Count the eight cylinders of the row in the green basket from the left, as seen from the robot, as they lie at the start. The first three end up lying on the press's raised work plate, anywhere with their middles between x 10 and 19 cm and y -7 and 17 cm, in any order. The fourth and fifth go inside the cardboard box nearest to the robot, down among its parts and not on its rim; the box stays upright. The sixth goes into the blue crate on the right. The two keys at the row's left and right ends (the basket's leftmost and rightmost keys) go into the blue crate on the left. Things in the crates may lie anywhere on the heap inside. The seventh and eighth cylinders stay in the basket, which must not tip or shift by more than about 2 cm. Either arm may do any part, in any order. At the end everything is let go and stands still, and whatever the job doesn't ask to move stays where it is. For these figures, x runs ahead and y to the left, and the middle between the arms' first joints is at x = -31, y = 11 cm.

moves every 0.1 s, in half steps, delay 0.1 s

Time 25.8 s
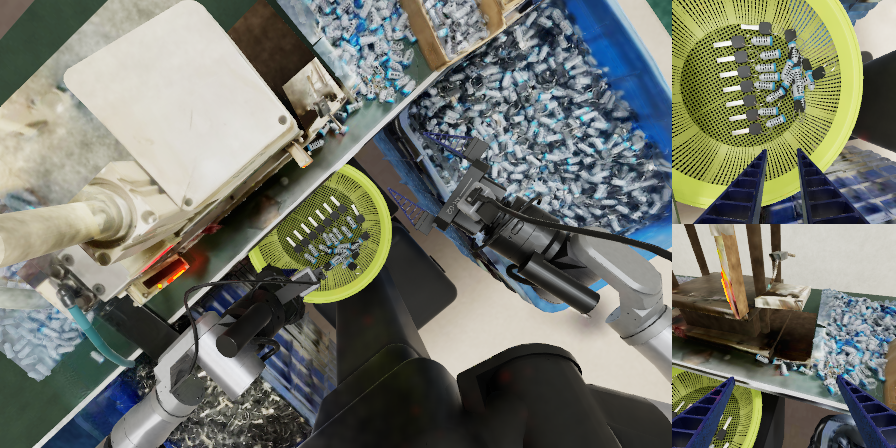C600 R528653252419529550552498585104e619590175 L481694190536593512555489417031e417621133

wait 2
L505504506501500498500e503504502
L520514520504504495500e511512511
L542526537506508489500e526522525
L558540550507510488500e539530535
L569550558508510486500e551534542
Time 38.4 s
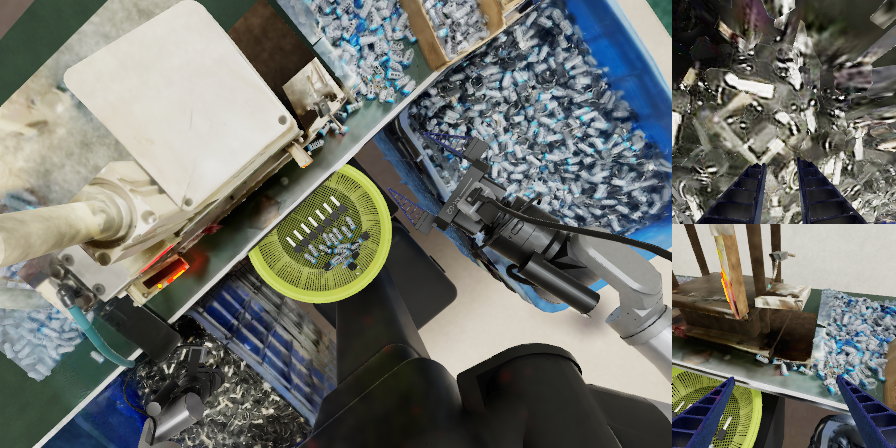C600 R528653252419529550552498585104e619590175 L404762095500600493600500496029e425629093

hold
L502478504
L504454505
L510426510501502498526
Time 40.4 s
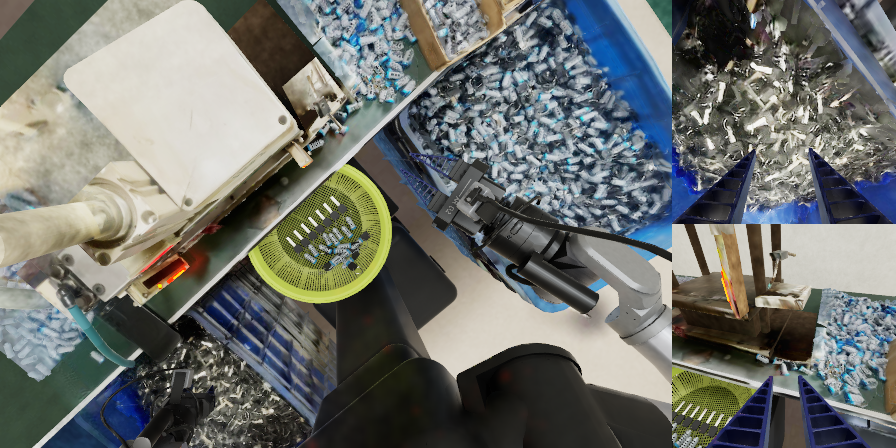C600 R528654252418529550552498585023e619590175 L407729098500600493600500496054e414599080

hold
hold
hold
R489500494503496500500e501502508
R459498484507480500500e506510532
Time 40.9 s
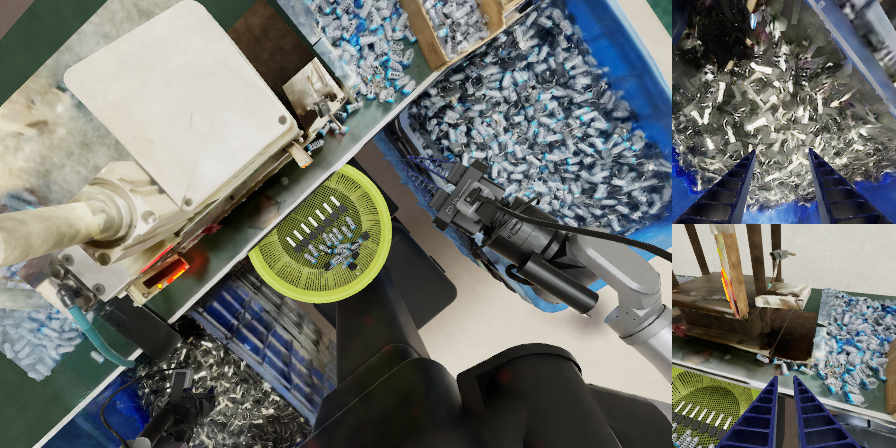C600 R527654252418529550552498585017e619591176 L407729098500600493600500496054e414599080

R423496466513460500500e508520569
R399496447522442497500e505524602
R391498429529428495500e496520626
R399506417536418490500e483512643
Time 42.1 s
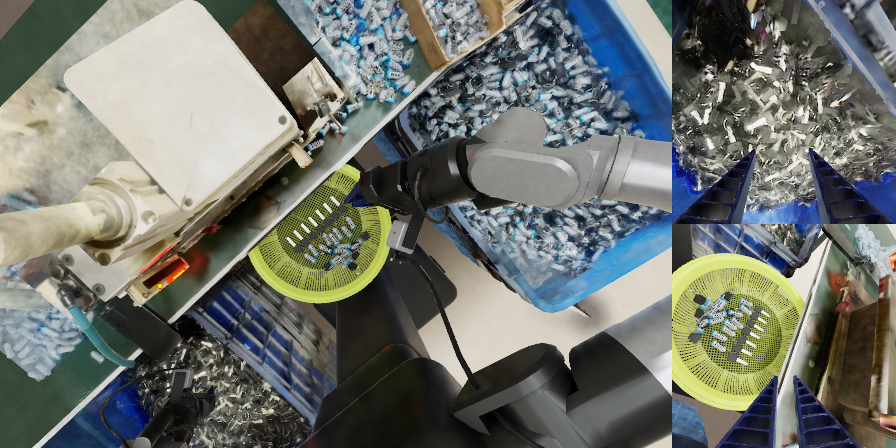C600 R506667234440571464420447529017e602578237 L407729098500600493600500496054e414599080

R525502550524484486500e480464513
R511500519508494493500e492486504
R504500505
hold
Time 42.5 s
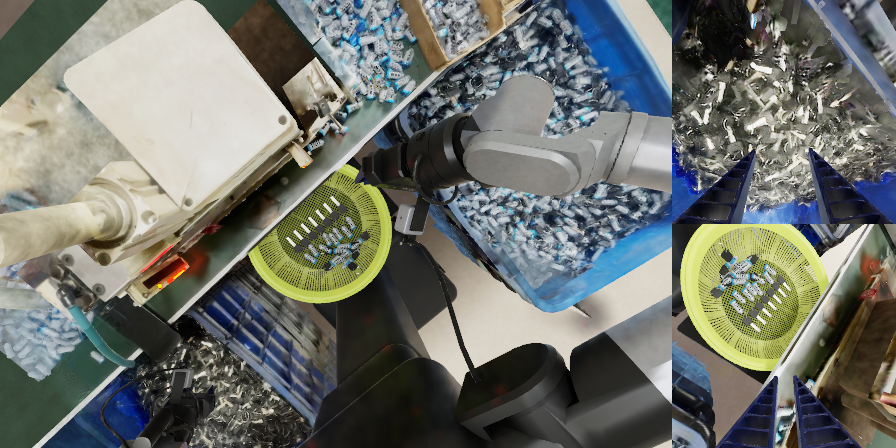C600 R510668242450581469413452513017e598571241 L407729098500600493600500496054e414599080

hold
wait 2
R501504498e500502500
R502512491497500500500e503514500
R503526480494498498500e507536498
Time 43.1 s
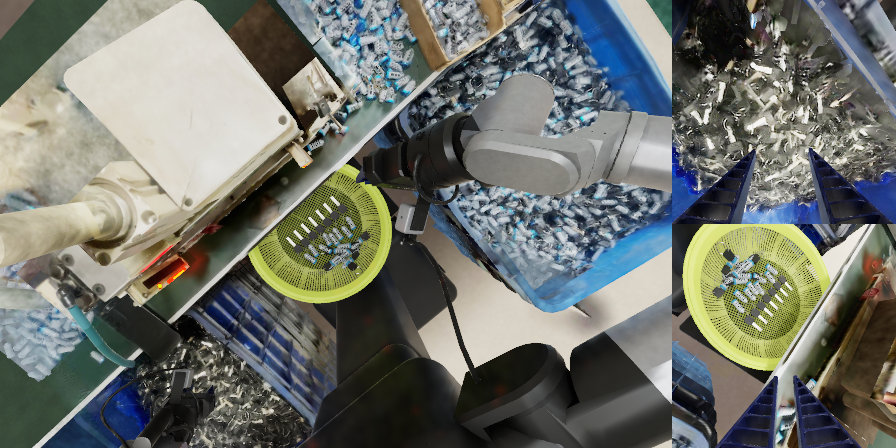C600 R511669242451581469413452513017e598572241 L407729098500600493600500496054e414599080

R503540467492496497500e506556499
R495552454490494497500e502574501
R489562436486488495500e490588503
R479570419486482492500e474600508
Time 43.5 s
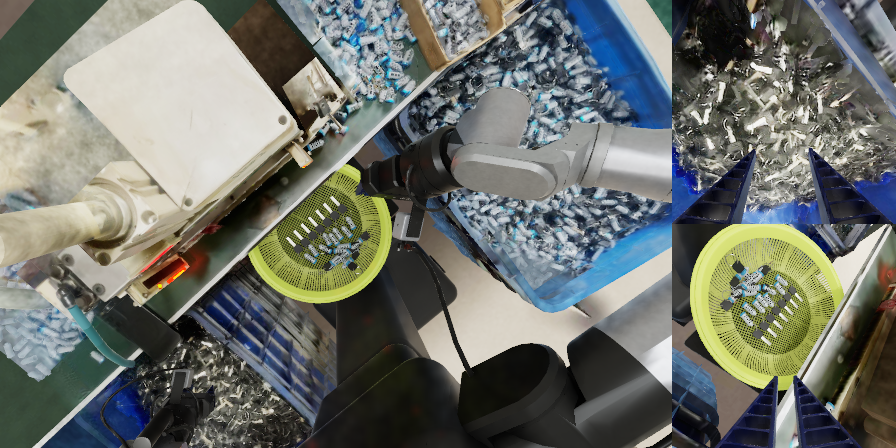C600 R511678234454580462411455512017e598585241 L407729098500600493600500496054e414599080

R470576404489476491500e456606511
R462578392493468490500e435608513
R459576385497462488500e413604514
R457570389505456486500e393594514
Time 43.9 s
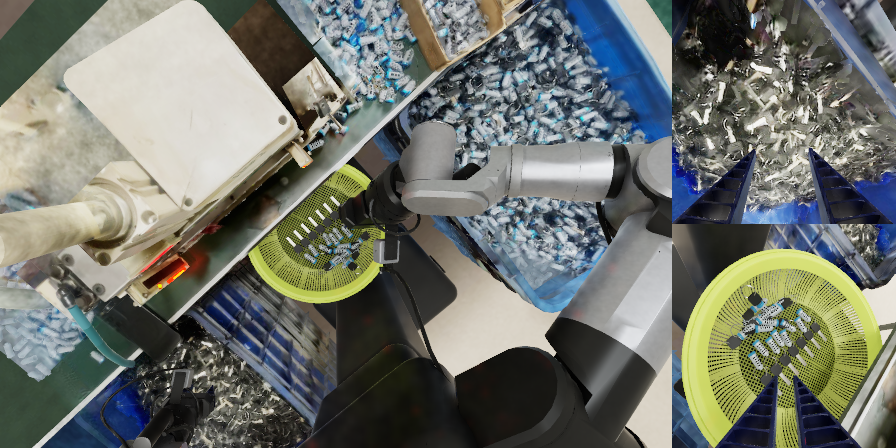C600 R504696211472581449407464494017e584608243 L407729098500600493600500496054e414599080

R461566397514450485500e376580510
R460558414523446490500e364564506
R463550436530446493500e362544499
R462542458538448496500e362528492
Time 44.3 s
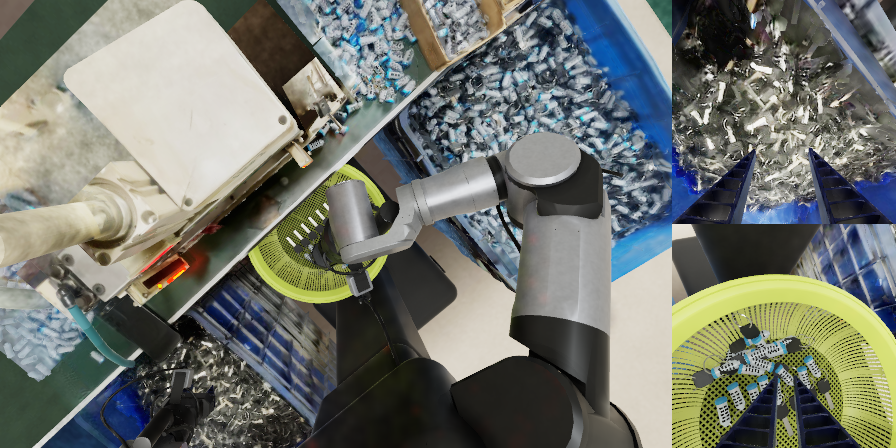C600 R497708195495589455412475460017e563621244 L407729098500600493600500496054e414599080

R459532478543452500500e370514486
R456522494542458505500e383504481
R456514504540462508500e400496479
R460508509535470510500e419492481
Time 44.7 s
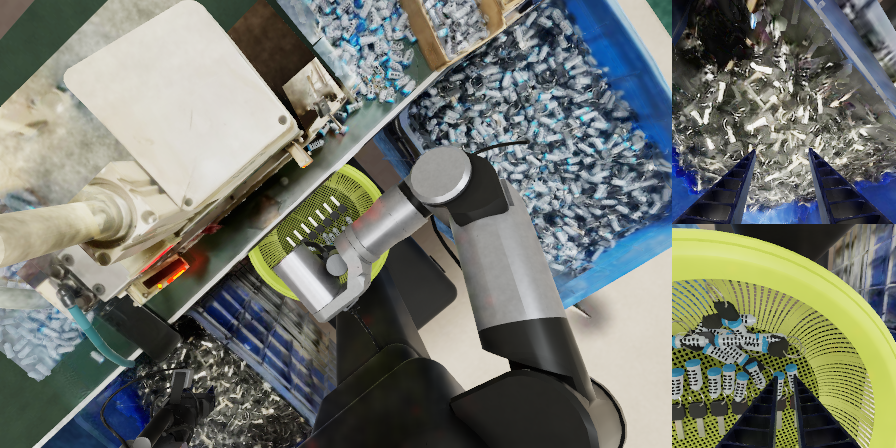C600 R487714192503599487433493426017e536624241 L407729098500600493600500496054e414599080

R467502510527478508500e441492482
R481500505516486505500e466494489
R492500504506496502500e486498495
hold
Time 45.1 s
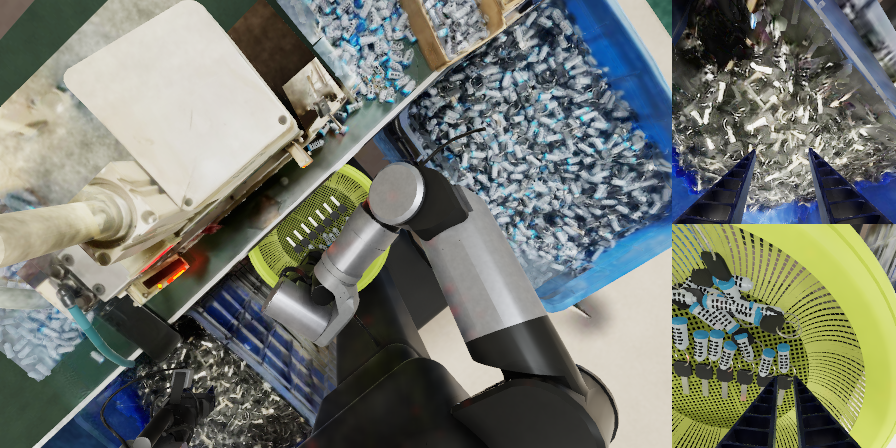C600 R482714193500600500441500419017e527623238 L407729098500600493600500496054e414599080

hold
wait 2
R500504500
R499506502
R497508500e482484504
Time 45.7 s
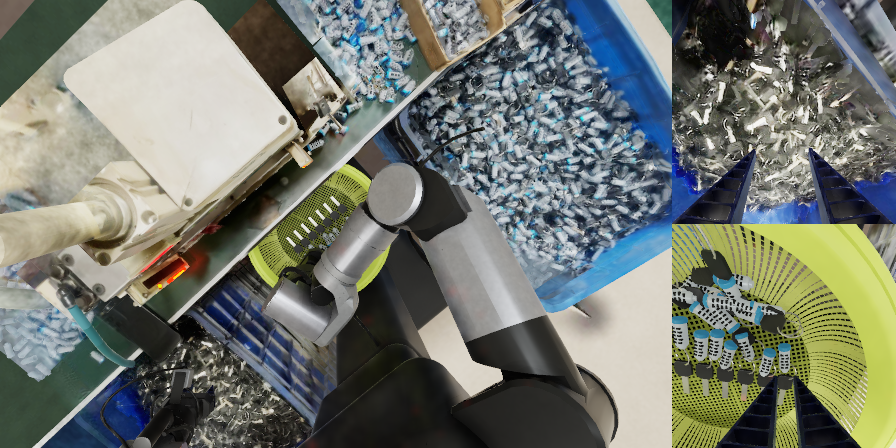C600 R482715193500600500440500420017e526623238 L407729098500600493600500496054e414599080

R498508499e478480506
R499506502
R501508498
R500510497
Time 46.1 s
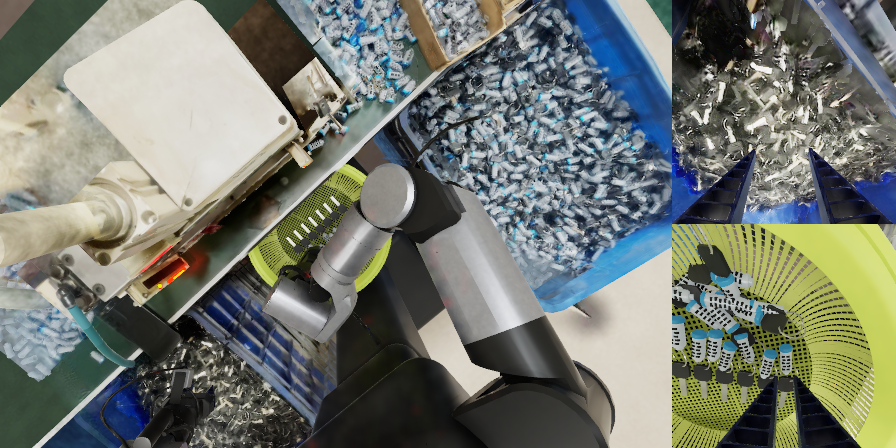C600 R482716194500600500440500420017e524621239 L407729098500600493600500496054e414599080

R498508496e483488499
R501508496e480484500
R497506500
R500506500
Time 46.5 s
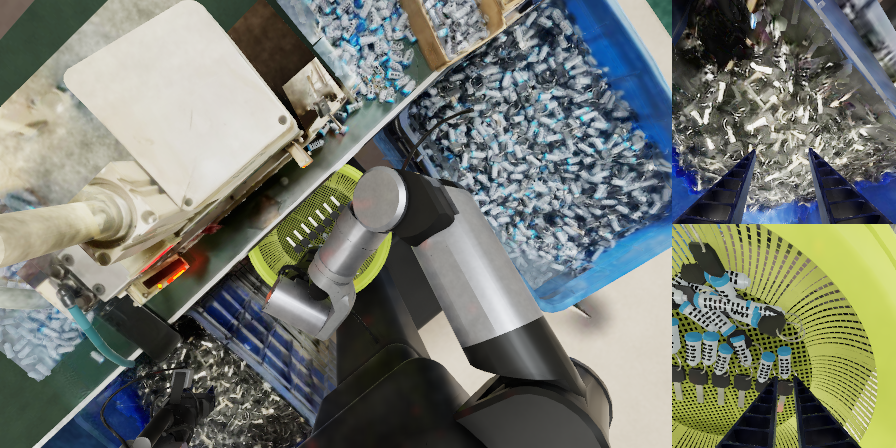C600 R482718193500600500440500420017e522619239 L407729098500600493600500496054e414599080

R500506497
R501508496
R501508496
R501508496
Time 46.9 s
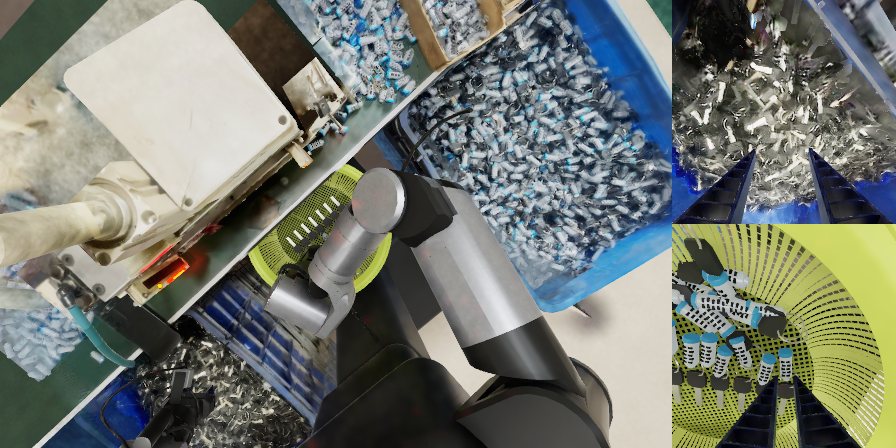C600 R482719194500600500440500420017e522620238 L407729098500600493600500496054e414599080

R500508497
R500506497
R501504496500500500483
R501502496500500500482
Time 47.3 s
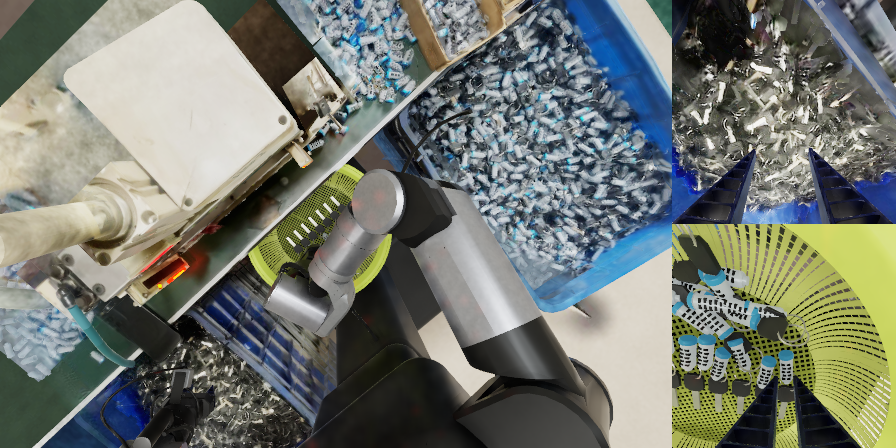C600 R481720194500600500440500420012e522620238 L407729098500600493600500496054e414599080

R501502496500500500489
R501502496498500499489
R500500500500500500489
hold
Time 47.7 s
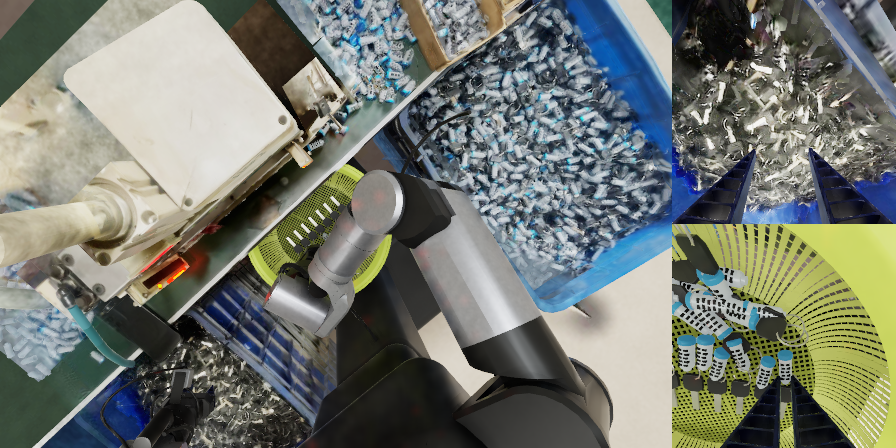C600 R481720194500600501440501420012e522620238 L407729098500600493600500496054e414599080

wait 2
R500474500
R500446500
R485416509
R475398516e473422532
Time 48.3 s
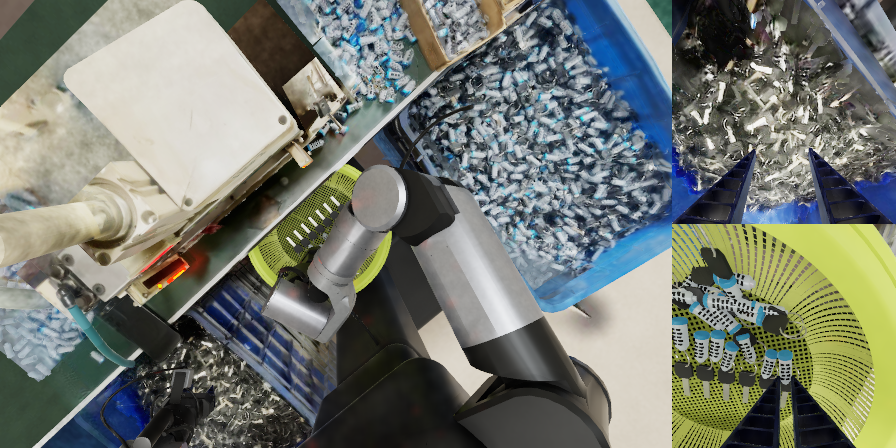C600 R482713194501600501440501420012e521616240 L407729098500600493600500496054e414599080

R464406523507496513490e472418529
R460420529514490524490
R464422533516490525490
R454414543515492527490
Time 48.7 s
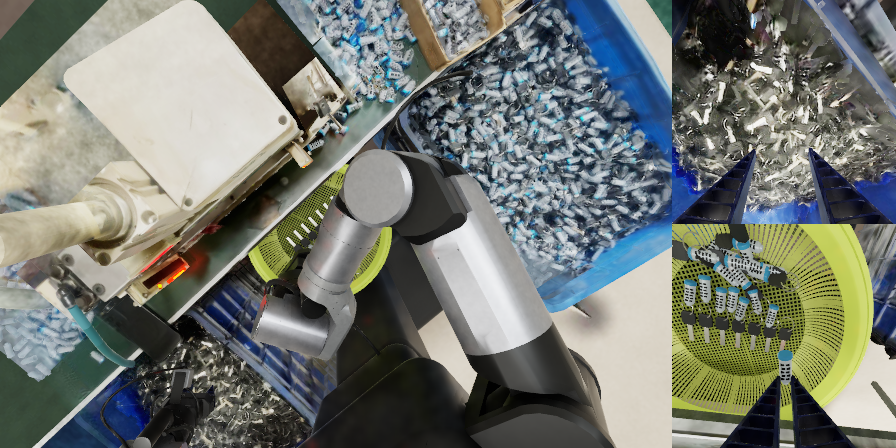C600 R475696199490599507443500418012e517603245 L407729098500600493600500496054e414599080

R446408544515492527490e489410517
R446408544516492525490e486402512
R446408547518490526490
R449412547516492525490
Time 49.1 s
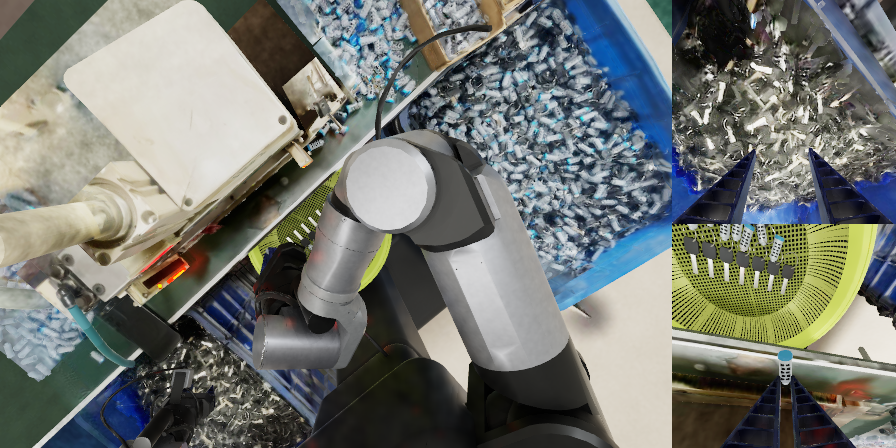C600 R463675209469593518448499414012e517585249 L407729098500600493600500496054e414599080

R449410544516492525490e512424507
R446408544515490527490e515420504
R447418545516492525490
R449428544514496524490
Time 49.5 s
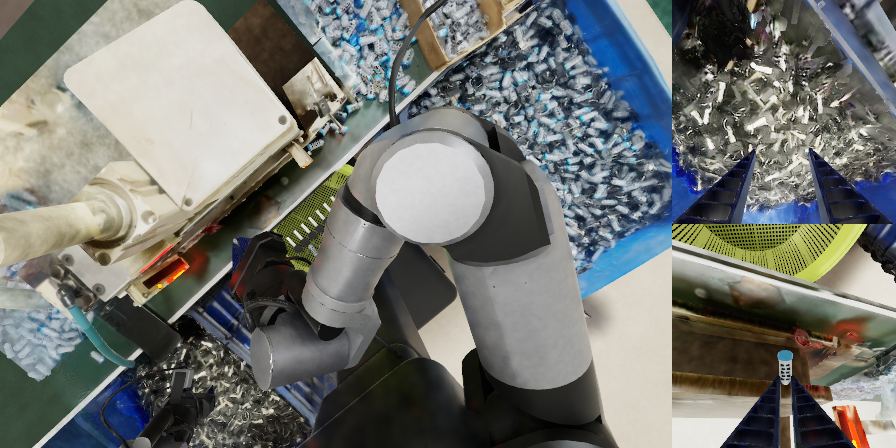C600 R454659218453585524453499412012e520574251 L407729098500600493600500496054e414599080

R461454528511498516490
R471476521507498510490e500480497
R475488516505498509490e498486496
R478490519504500508490
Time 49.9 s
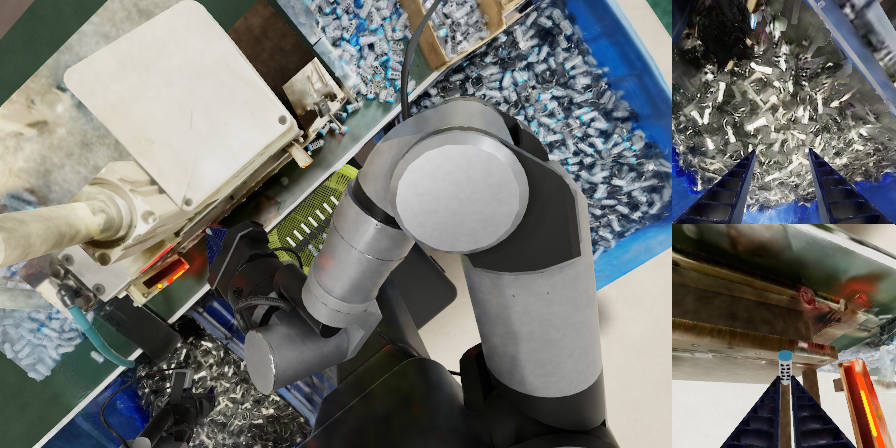C600 R446651224443577529455500411012e522569251 L407729098500600493600500496054e414599080

R478490516504500508490
R477488517504500508490
R482492517502502507490
R482504517502502507490
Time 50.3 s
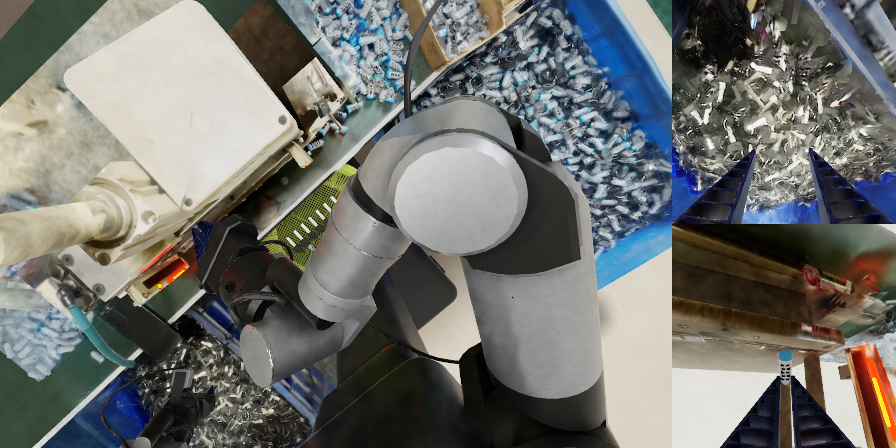C600 R441649226439573531455500411012e521569251 L407729098500600493600500496054e414599080

R482514517504502505490
R483520512504500505490
R480518513504500505490
R487518510
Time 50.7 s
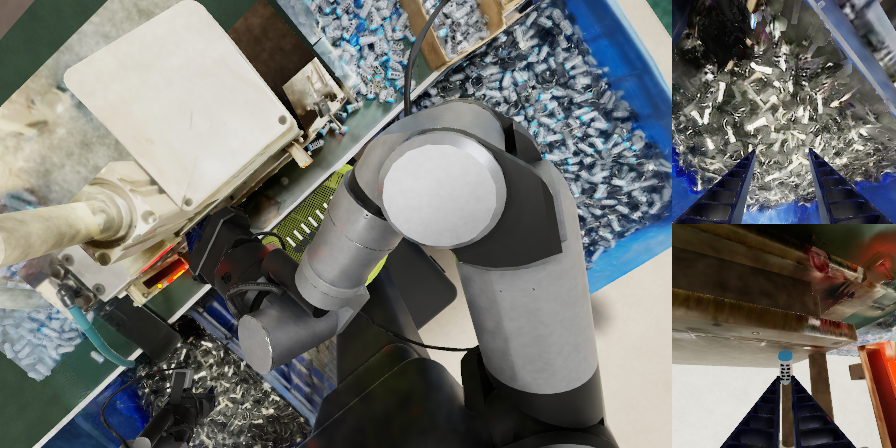C600 R437651230436569533454500411012e521572251 L407729098500600493600500496054e414599080

R495508504500500500514
R498502499500500500508
R500502500500500500505
hold
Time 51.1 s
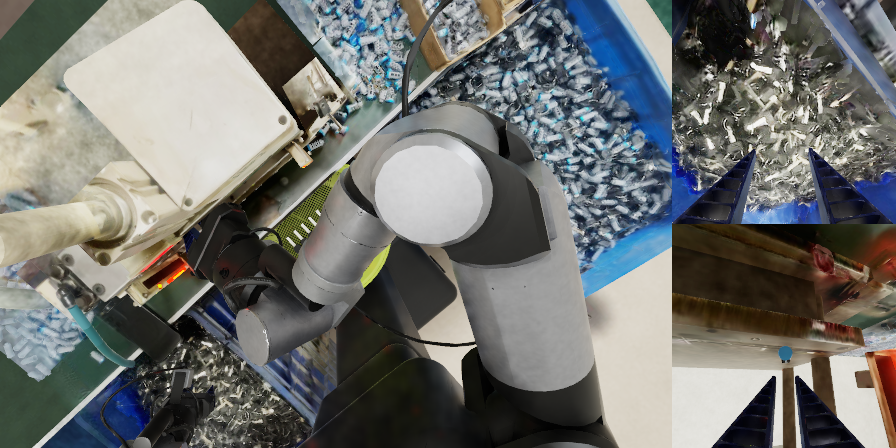C600 R436652230435568534454500411020e520574251 L407729098500600493600500496054e414599080

hold
hold
hold
R515486491498500499500
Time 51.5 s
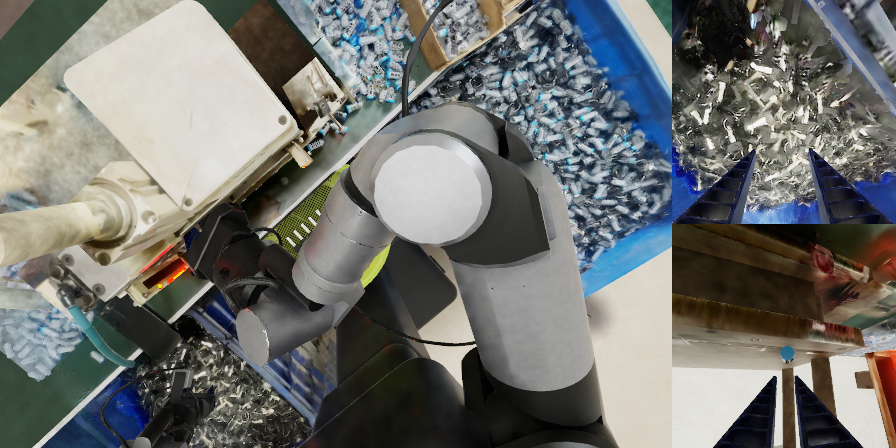C600 R436652230435569534454500411020e520573251 L407729098500600493600500496054e414599080

R529472479496500495500
R536460470493498487500
R538454466490498480500
R540448465487498477500
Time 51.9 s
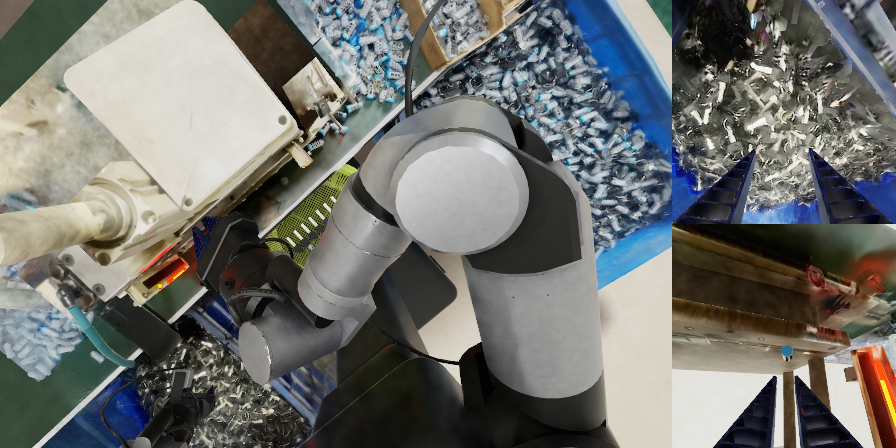C600 R444648227442576531453501412020e522567251 L407729098500600493600500496054e414599080

R542446462486498476500
R538450466487498480500
R530454470492498484500
R515474484496500492500
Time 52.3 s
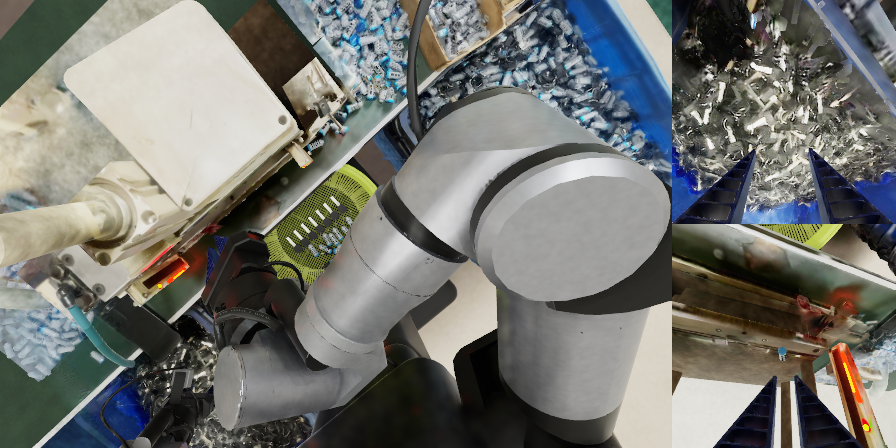C600 R453640219457587523454500411020e527556249 L407729098500600493600500496054e414599080

R498486496
R499496502
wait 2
R500508503498502499500e499506502
R503536502494506495500e490528507
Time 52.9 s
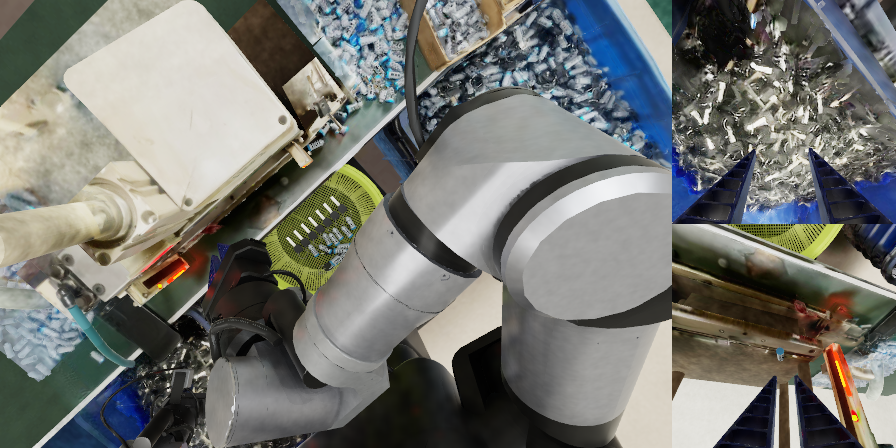C600 R454638218459589522454500411020e526556249 L407729098500600493600500496054e414599080

R509578502489514489500e477558513
R521616499483520482500e471588515
R536646492480526480500e472612514
R553664480480528477500e478630509
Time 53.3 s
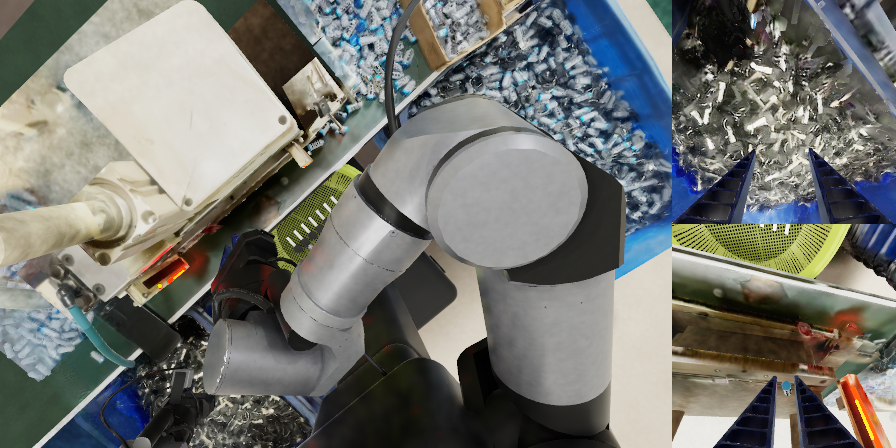C600 R456655218468593518444496417020e523567250 L407729098500600493600500496054e414599080

R569674462480528474500e486642499
R579672447480530474500e497644488
R587660436480528474500e508640476
R588638429483524477500e519626469
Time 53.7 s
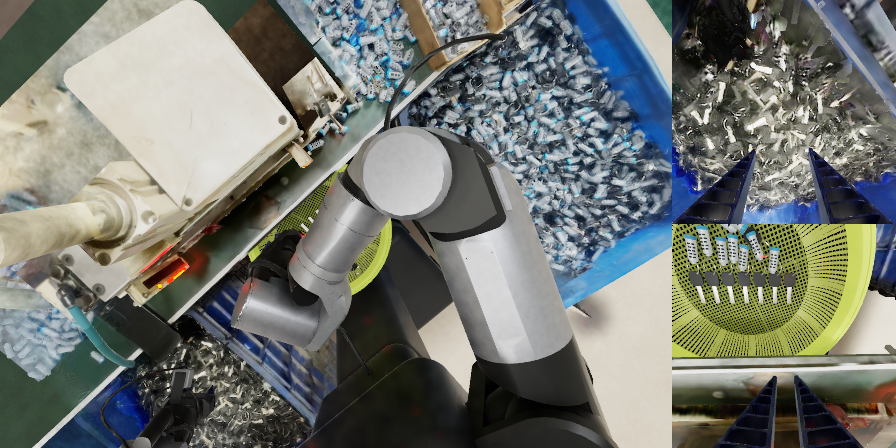C600 R470689210487599509427496431020e520594249 L407729098500600493600500496054e414599080

R581612431486520482500e521604466
R565582439488514486500e519578469
R542548462495508491500e511546479
R516518482e503518490
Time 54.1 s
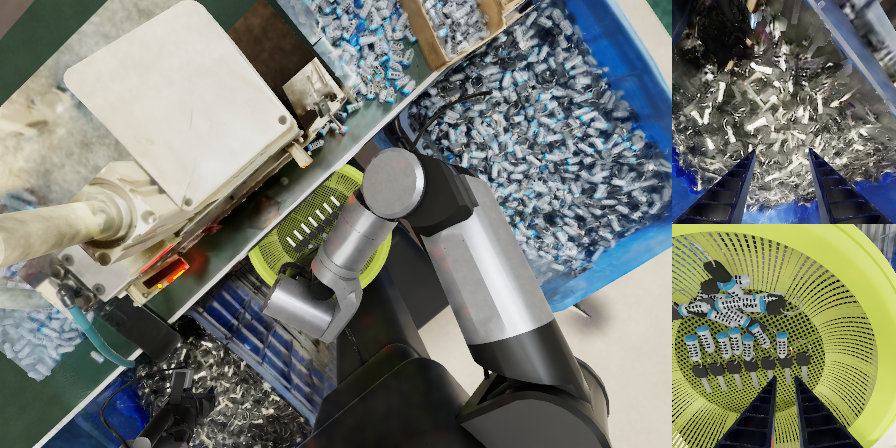C600 R484709198499600500419499442020e524613244 L407729098500600493600500496054e414599080

R504504495
hold
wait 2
R501504498
R501508498
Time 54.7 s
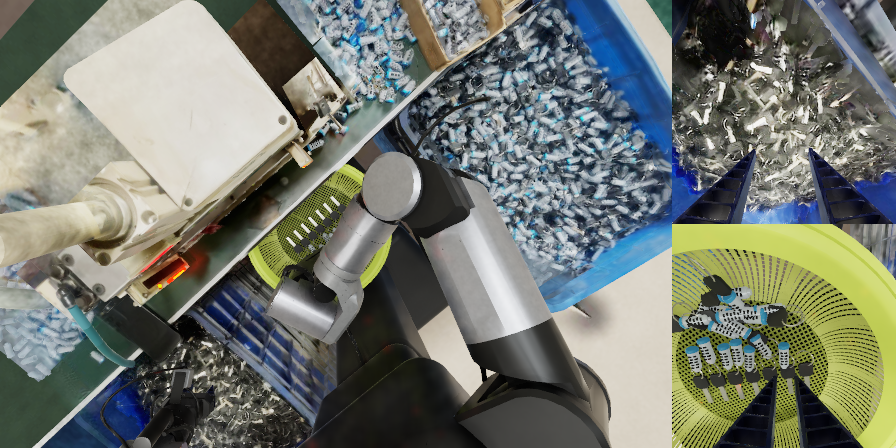C600 R485711197500600501418500442020e524615243 L407729098500600493600500496054e414599080

R500510497
R500510497e483486499
R500508497e482482501
R499508502
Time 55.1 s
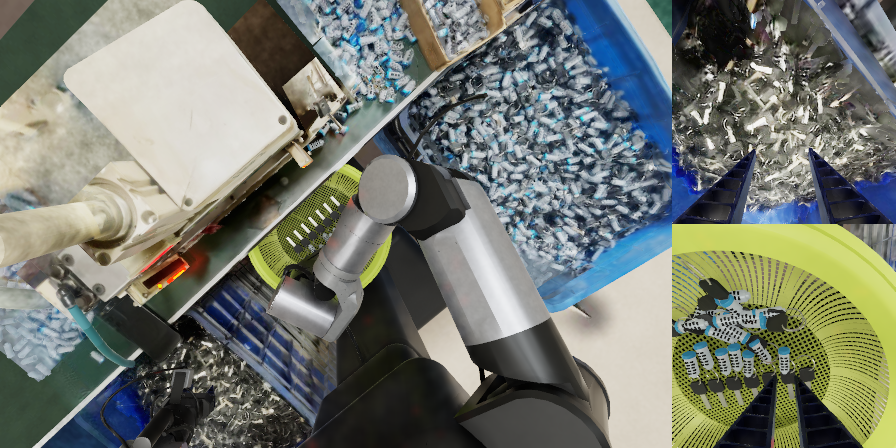C600 R485712197500600500418500443020e523615242 L407729098500600493600500496054e414599080

R498510499
R498510499
R500510497
R501508496
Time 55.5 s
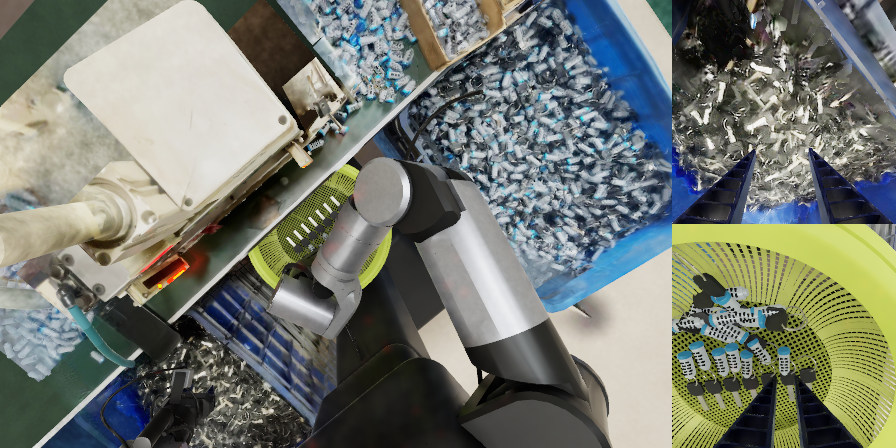C600 R485714197500600501418500443020e522615242 L407729098500600493600500496054e414599080

R501508496
R500510497
R500510497
R500510497
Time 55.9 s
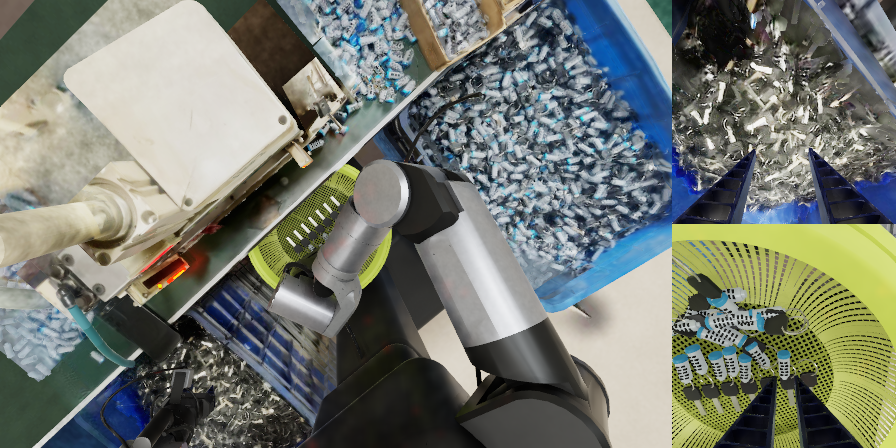C600 R485716197500600501418500443020e522616241 L407729098500600493600500496054e414599080

R500508497
R501510498
R500510497
R500506497
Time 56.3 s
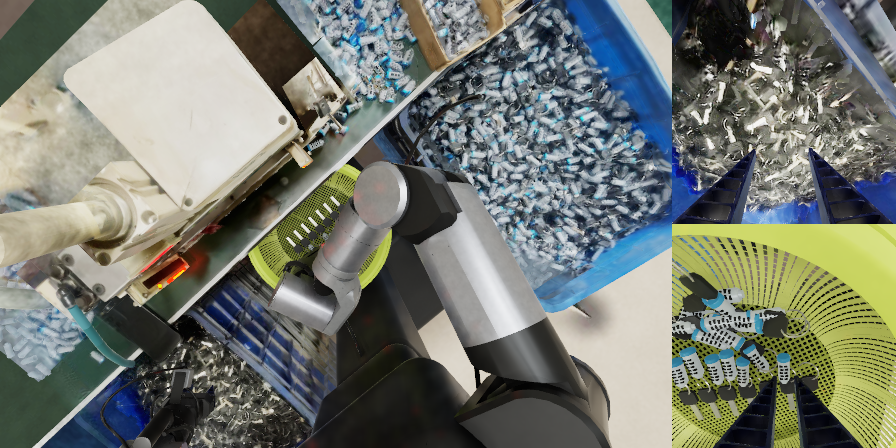C600 R485718197500600501418500443020e522617241 L407729098500600493600500496054e414599080

R500506497
R500508497
R501508496
R500508497
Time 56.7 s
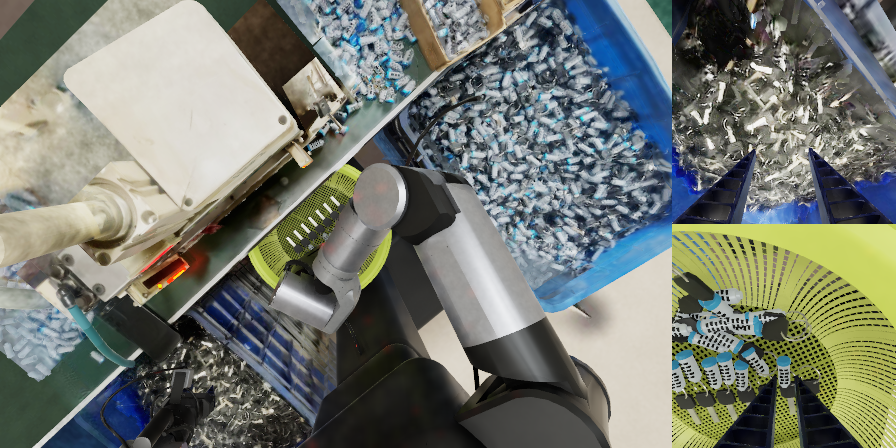C600 R485719197500600501418500443020e522617240 L407729098500600493600500496054e414599080

R501508498
R501506498
R500504497498498499480
R500502497498498499480
